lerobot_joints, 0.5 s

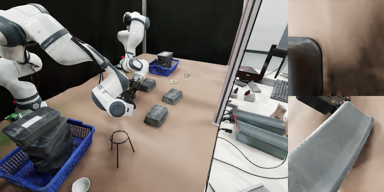R joints -8 36 22 -116 39 111 -80, 396 -240 79, -58 63 -52, 61 -9 -79, 88. L joints -39 47 -19 -101 -106 162 -125, 379 -91 13, -1 -76 -65, 2 65 -76, 0. Camera 948 -853 630, -42 75 -51, 87 49 0
{"right_j1.pos": -7.5, "right_j2.pos": 35.7, "right_j3.pos": 22.4, "right_j4.pos": -116.1, "right_j5.pos": 39.2, "right_j6.pos": 110.6, "right_j7.pos": -80.3, "right_grip.pos": 100, "left_j1.pos": -38.6, "left_j2.pos": 47.3, "left_j3.pos": -19.3, "left_j4.pos": -101.2, "left_j5.pos": -105.7, "left_j6.pos": 161.7, "left_j7.pos": -124.9, "left_grip.pos": 0}

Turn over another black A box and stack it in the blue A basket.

{"right_j1.pos": -9.3, "right_j2.pos": 36.6, "right_j3.pos": 22.5, "right_j4.pos": -121.7, "right_j5.pos": 52.6, "right_j6.pos": 113.4, "right_j7.pos": -68.8, "right_grip.pos": 100, "left_j1.pos": -38.3, "left_j2.pos": 46.7, "left_j3.pos": -20.2, "left_j4.pos": -101.2, "left_j5.pos": -105.3, "left_j6.pos": 159.9, "left_j7.pos": -125.6, "left_grip.pos": 0}
